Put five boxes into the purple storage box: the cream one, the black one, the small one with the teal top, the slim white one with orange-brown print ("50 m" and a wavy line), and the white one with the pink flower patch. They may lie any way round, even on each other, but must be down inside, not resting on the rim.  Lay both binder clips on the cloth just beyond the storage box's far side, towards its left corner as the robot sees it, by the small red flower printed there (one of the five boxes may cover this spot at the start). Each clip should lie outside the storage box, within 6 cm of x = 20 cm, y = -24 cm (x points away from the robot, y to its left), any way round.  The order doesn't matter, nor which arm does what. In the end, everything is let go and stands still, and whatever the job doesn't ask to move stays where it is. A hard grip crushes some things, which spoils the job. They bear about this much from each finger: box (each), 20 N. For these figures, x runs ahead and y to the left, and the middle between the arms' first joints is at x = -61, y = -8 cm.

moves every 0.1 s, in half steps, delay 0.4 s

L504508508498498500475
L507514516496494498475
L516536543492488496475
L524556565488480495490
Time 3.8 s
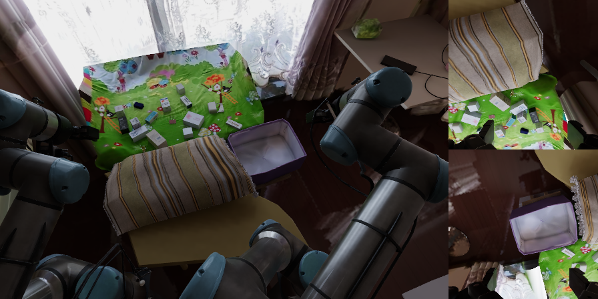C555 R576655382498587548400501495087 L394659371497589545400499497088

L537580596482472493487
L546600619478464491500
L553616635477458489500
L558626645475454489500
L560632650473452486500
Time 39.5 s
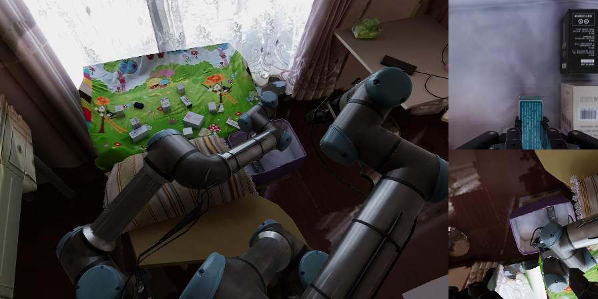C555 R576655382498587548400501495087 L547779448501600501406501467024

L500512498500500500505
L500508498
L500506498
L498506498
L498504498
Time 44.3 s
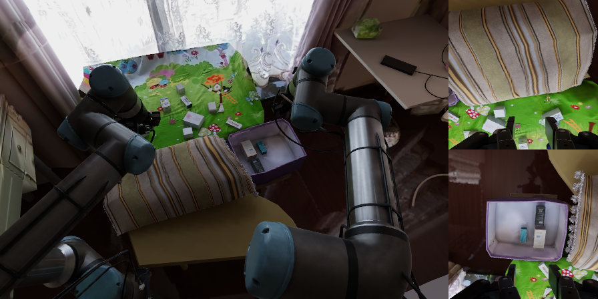C555 R550684416493595529410506457043 L428671389497593535401501490041

R390638638475444485500 L372456431512508503500
R392644634473442484500 L401466446510506503500
R397650629473444484500 L436478464506504502500
R401658625475446485500 L461486478
R408668615481460489500 L481492489
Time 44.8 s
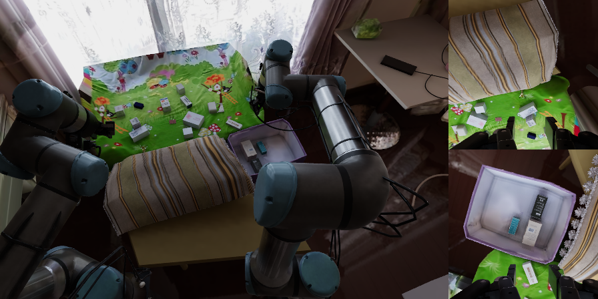C555 R533702438494599515425506435043 L402662376497590543400499495041

R414676607486474493500 L490494493
R431676586492484496500 L496496498
R444670569496492498500
R463640546
R476612529
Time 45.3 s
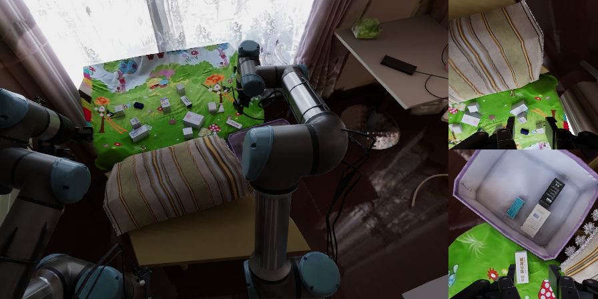C555 R519725457499600502444501417043 L394659371497589545400499497041

R487574515
R492546508
R496524504
R498514500
R498508500
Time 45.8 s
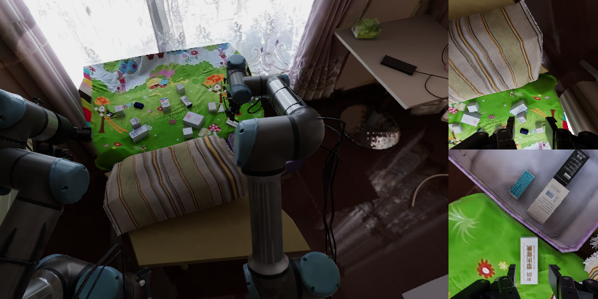C555 R512747466500600500447500415043 L394659371497589545400498497041

hold
hold
R500496500
R500494500
R502494500
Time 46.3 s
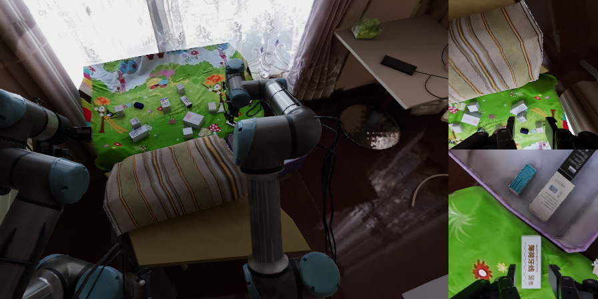C555 R512751466500600500447500415043 L394659371497589545400499497041

R502494500
R500494500
R500494502
R500496502
hold
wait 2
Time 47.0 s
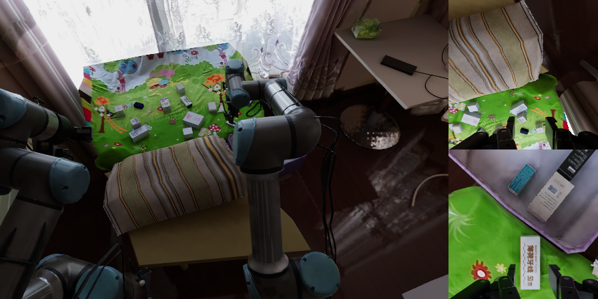C555 R512750466500600500447500415043 L394659371497589545400498497041

hold
R502508498
R506516496
R506532496
R506544494
R506548496
R504548496
R502538496
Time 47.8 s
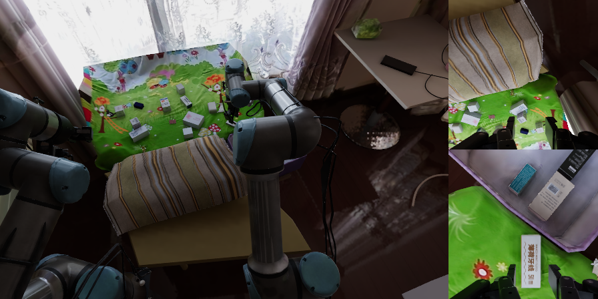C555 R512751466500600501447500415043 L394659371497589545400498497041

R502532498
R502524498498498500482
R502518498498498500482
R502514498500498500482
R500510498
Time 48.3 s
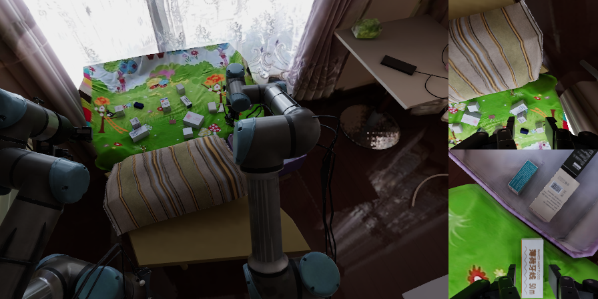C555 R512756466500600501447501415043 L394659371497589545400498497041

R500510496
R500508496
R500506496
hold
R500492500
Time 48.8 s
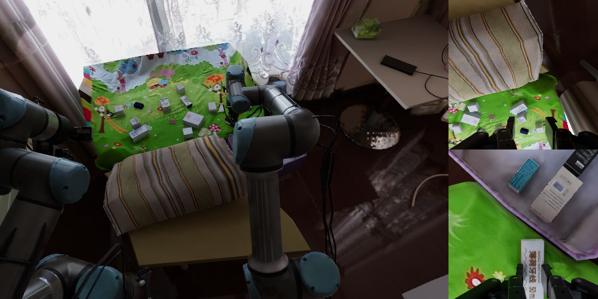C555 R512758466500600501448501414025 L394659371497589545400498497041

R500480500
R502450500
R504422500
R522402497
R538396494
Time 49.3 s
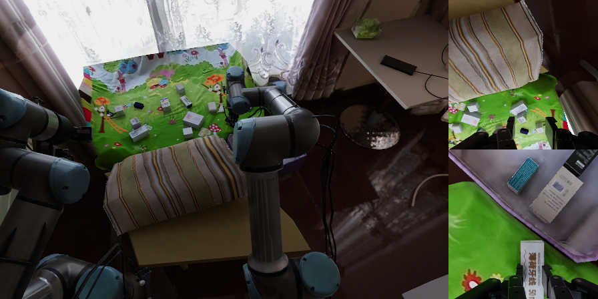C555 R512759465500600501448500414025 L394659371497589545400498497041

R544414492500504500500
R542432492500508500500
R532456494500508500500
R520472495
R512482497
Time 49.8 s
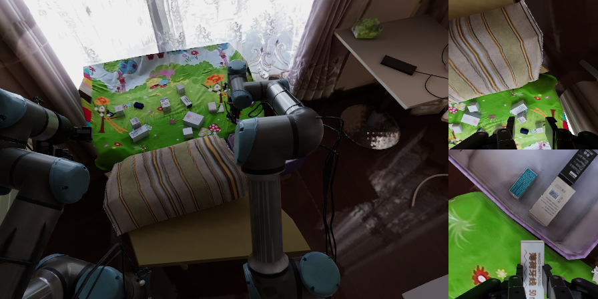C555 R515748465500600500448500414025 L394659371497589545400498497041

R506488498
R502490500
R500492500
R500494502
hold
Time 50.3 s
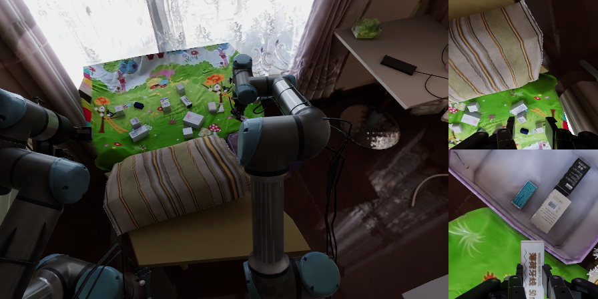C555 R519743464500600500446500416025 L394659371497589545400498497041

hold
hold
hold
hold
hold
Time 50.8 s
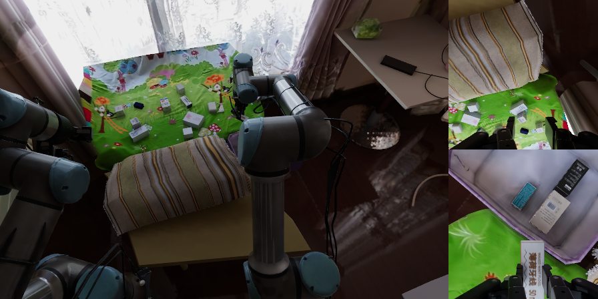C555 R519742464500600500445500416025 L394659371497589545400498497041

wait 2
R508500496500506500500
R518496493500512500500
R549494487500530500500
R577488478500544500500
R618494468500560500500
R648504460500572500500
R667530455500584500500
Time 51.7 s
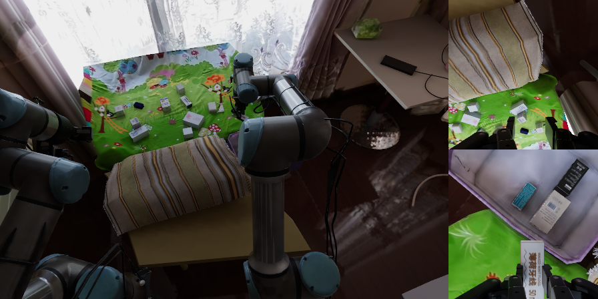C555 R521742464500600500443500418025 L394659371497589545400498497041

R677554452500592500500
R661592455500578500500
R642624460500562500500
R606652468500540500500
R575674476500524500500
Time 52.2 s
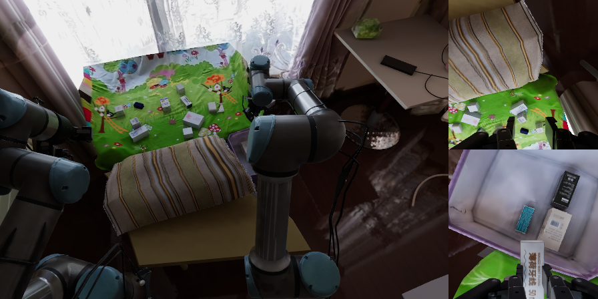C555 R540743458500600500418500443025 L394659371497589545400498497041

R547672483500512500500
R527662489500506500500
R514630493
R506604494
R502576496
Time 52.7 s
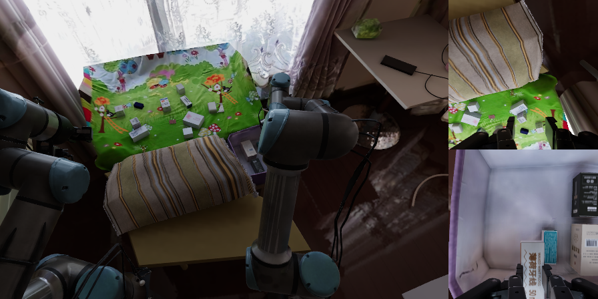C555 R558764454500600500406500466025 L394659371497589545400498497041

R502560496
R500540498500500500516
R500528498500500500516
R500516498500500500516
R500510498500500500516
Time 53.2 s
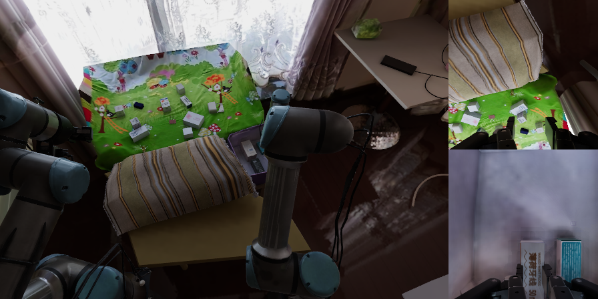C555 R559781453500600501406500467025 L394659371497589545400498497041

R500506498
R500504498
hold
hold
hold
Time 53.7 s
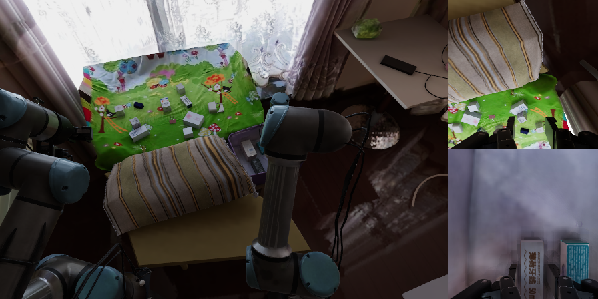C555 R560784453500600501406500466041 L394659371497589545400498497041

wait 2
R500484500
R500470500
R500428500
R500388502
R480348505
R457318510
R411322515502504500509
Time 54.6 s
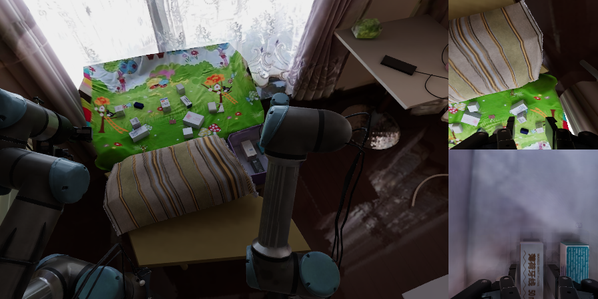C555 R559783453500600500406500467041 L394659371497589545400498497041

R369336521502506500509
R330370527504508500500
R304398531504508500500
R286426532506508500496
R276444534506508502495
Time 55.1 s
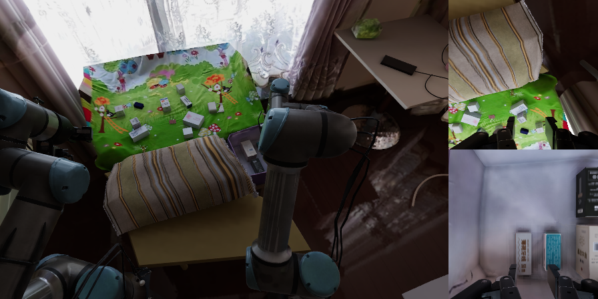C555 R553760454500600500405500467041 L394659371497589545400498497041

R270460533506510502495
R268468533504510502495
R266472533504510502500
R266474533504510502500
R264474533504508500500
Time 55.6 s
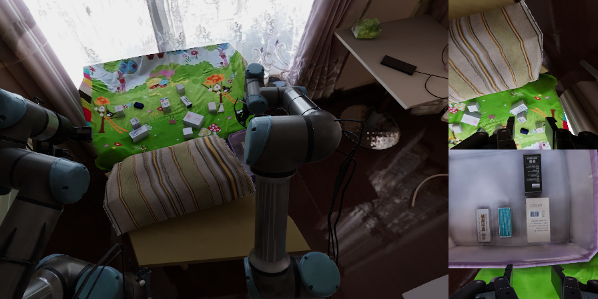C555 R523747459500600503404501472046 L394659371497589545400498497041

R264474533504508500500
R266474533506508500500
R266476533506508500500
R266482531506510502500
R266490531506512502500
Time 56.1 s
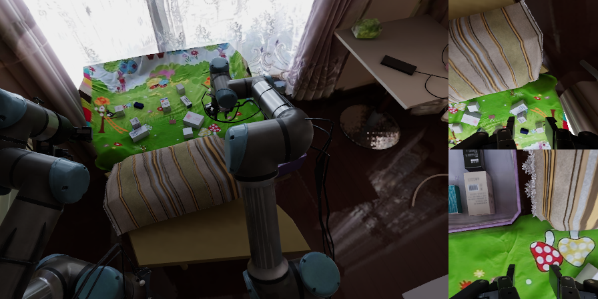C555 R488743465499600505403500477045 L394659371497589545400498497041

R284512528504510502500
R302532525504508500500
R353546516
R399552508
R442542503
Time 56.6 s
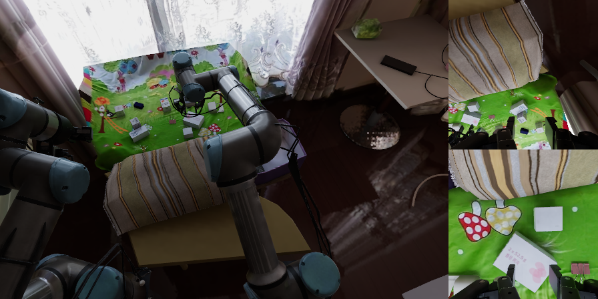C555 R454741470499600508402500482045 L394659371497589545400498497041

R468528500
R484516499
R490508497
R494502498
R496500498
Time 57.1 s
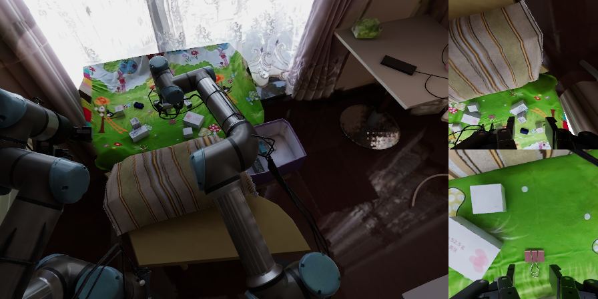C555 R436747473499600509401501484045 L394659371497589545400498497041

hold
hold
hold
hold
hold
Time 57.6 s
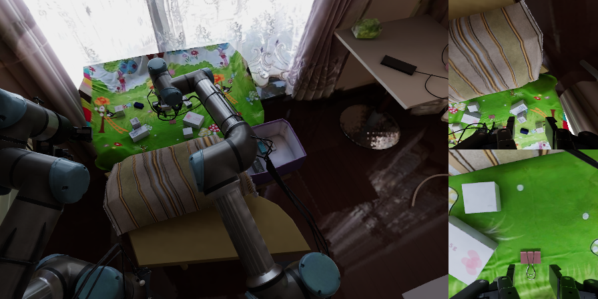C555 R435748472499600509401501484045 L394659371497589545400498497041

hold
R500510500
R502522500500498500500
R502544498
R502562498500496500500
R502562498
R502558498
R502544498
R502534500
R502524500498500500460
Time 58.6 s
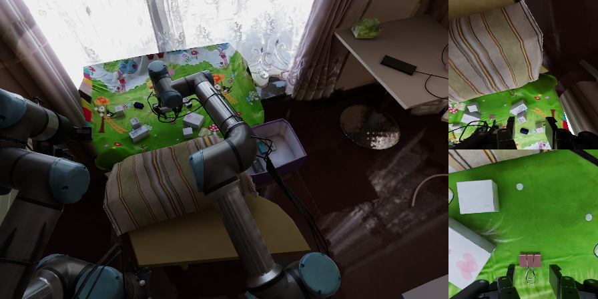C555 R435753472499600509401501483045 L394659371497589545400498497041

R502516500498500500460
R500510500500500500460
R500506500
R502504500500500500469
R502504500500500500469
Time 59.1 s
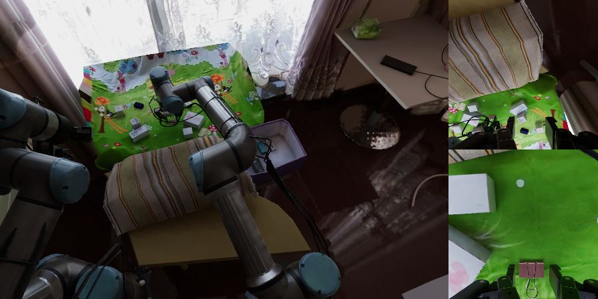C555 R435759472499600509402501482045 L394659371497589545400498497041

R502504498498500500469
R502504498
R502494498
R502482500
R508454500
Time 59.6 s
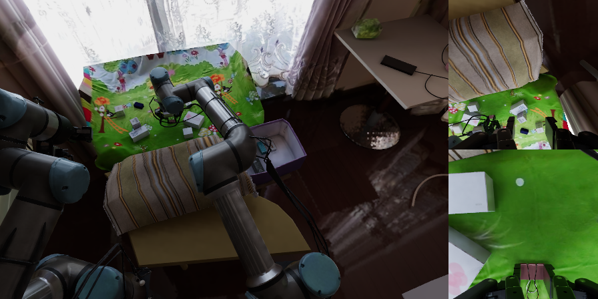C555 R435759472499600509402501482031 L394659371497589545400498497041

R516424503
R538410506
R558400509
R562418509
R560440507
R544462504
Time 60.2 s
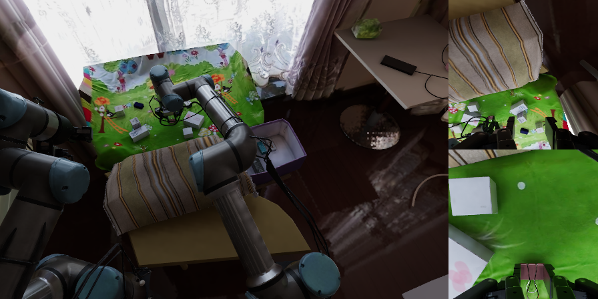C555 R436754472499600508402501482031 L394659371497589545400498497041

R528476504
R516486503
R508490502
R504492502
R504494502
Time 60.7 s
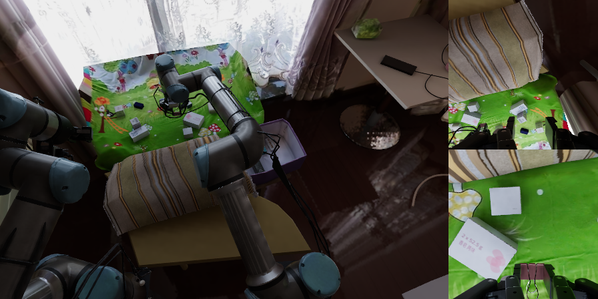C555 R444745473499600508402501482031 L394659371497589545400498497041

R502494502
R502496502
hold
hold
hold
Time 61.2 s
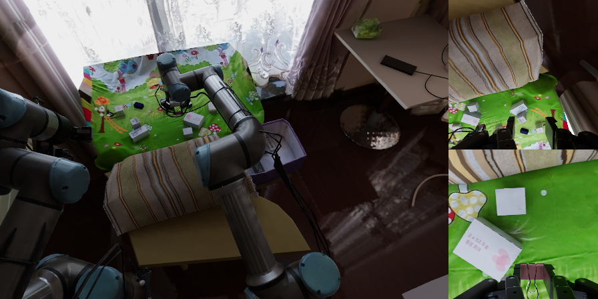C555 R445744473499600508402501482031 L394659371497589545400498497041

hold
R510498501
R522494501
R558492505
R592490509
R633494513
R665496517
R689500518
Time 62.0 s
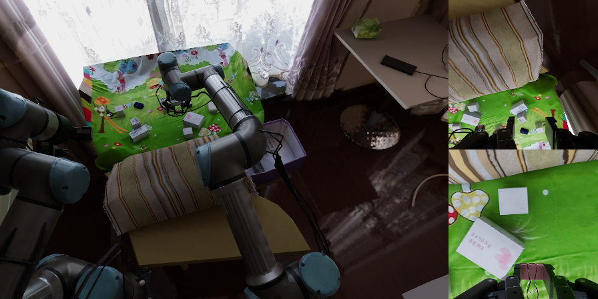C555 R447743473499600509402501482031 L394659371497589545400498497041

R703504519
R711506520
R713506520
R715506520
R715508520
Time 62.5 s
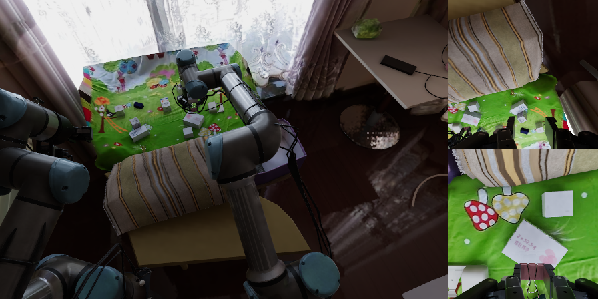C555 R469742476499600509402501482031 L394659371497589545400498497041

R713518520
R709530520
R675554516
R643574514
R596578507
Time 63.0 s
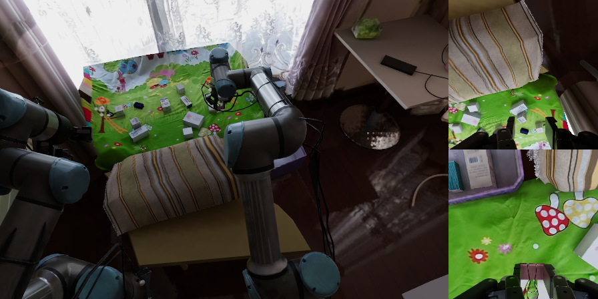C555 R502743480499600509402501482031 L394659371497589545400498497041

R558576505
R530570500
R514560499
R506544498500500500514
R502532498500500500512
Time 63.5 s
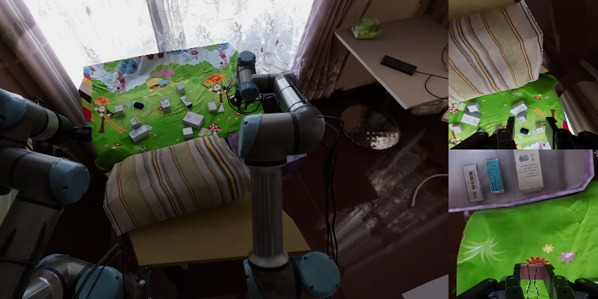C555 R524751482499600509402501482031 L394659371497589545400498497041

R502522498500500500512
R500516498500500500512
R500512498498500500509
R500510498
R500506498
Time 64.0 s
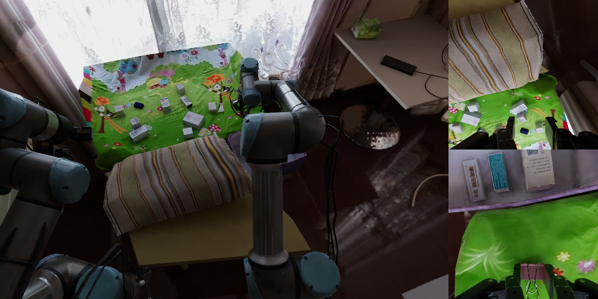C555 R526757482499600509402501482034 L394659371497589545400498497041

hold
hold
hold
hold
R500484500
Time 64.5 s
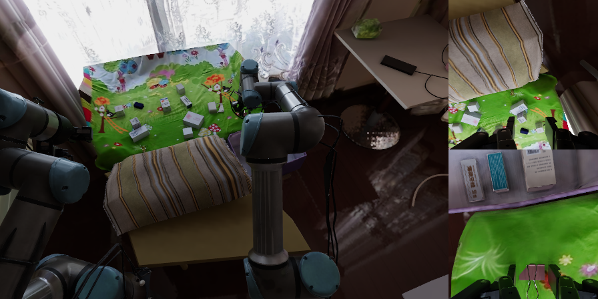C555 R526759482499600509402500482043 L394659371497589545400498497041

R500472500
R488440495
R476410491
R431404474502500500509
R388408458500500500509
R349430442
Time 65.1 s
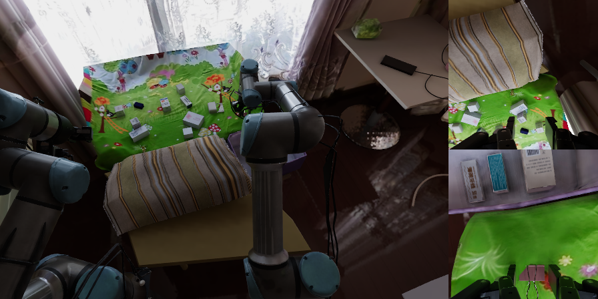C555 R526757482499600508402500482043 L394659371497589545400498497041

R322448430498500500500
R306462423496500500496
R298472419496500500495
R294476419496500500495
R292478418496502500495
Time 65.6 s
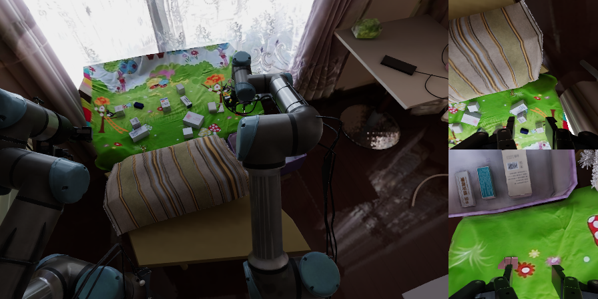C555 R512745477499600508402500482052 L394659371497589545400498497041

R292480418
R290484416
R292486416496500498500
R290486414
R292486414496500498500
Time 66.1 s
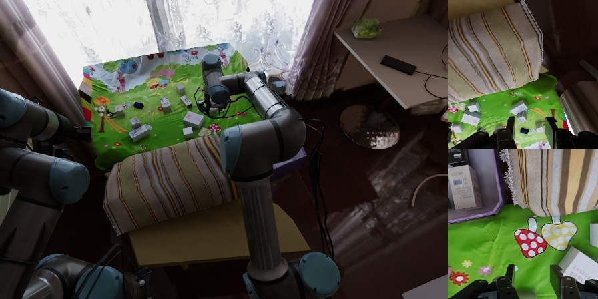C555 R481741465499600506401500483047 L394659371497589545400498497041

R292486414
R292486414496502500500
R290486416
R292490416496502500500
R292494414494500500500
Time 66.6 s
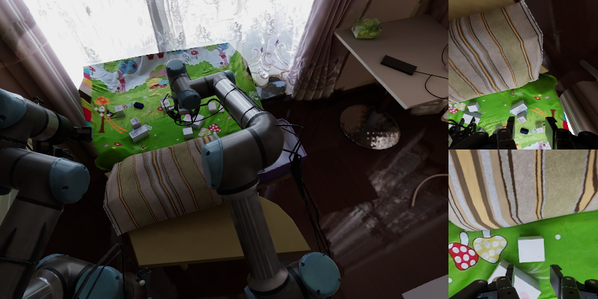C555 R450739453500600504401500483047 L394659371497589545400498497041

R318520424
R343546433
R390558452
R428562468
R459548480
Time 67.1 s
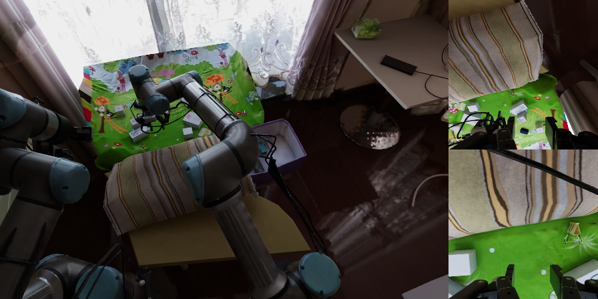C555 R419737441500600501401500484047 L394659371497589545400498497041

R479532489
R488518493
R492510498
R494506498
R496504498
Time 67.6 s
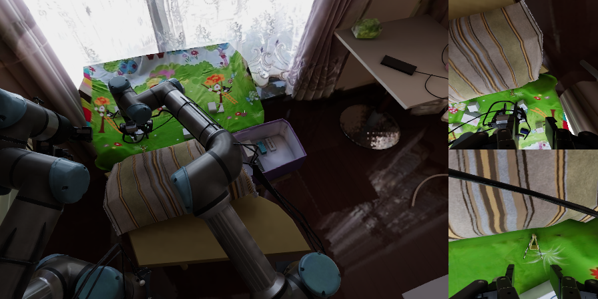C555 R406745435500600500401500483047 L394659371497589545400498497041

hold
hold
hold
hold
hold
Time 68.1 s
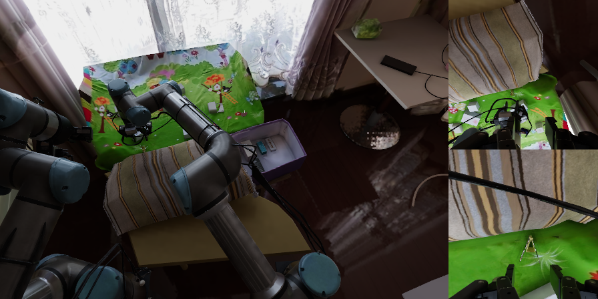C555 R405747435500600500401500483047 L394659371497589545400498497041

R502510500500504500500
R504524498
R504546498500508500500
R504568496500508500500
R504566498500508500500
R504562498
R504548498
R502536498
R502524498500500498460
